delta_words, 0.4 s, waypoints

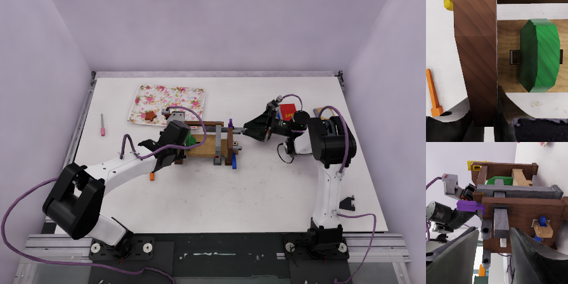R 127 844 585, -97 -1 26, 0 100 3, 36. L -124 867 509, 1 70 71, 100 1 -3, 14. Camera 952, 0 85 53, 100 0 0

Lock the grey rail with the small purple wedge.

R down 7 away 2 tipnear 1 cw 1 open 1 L right 0 close 14
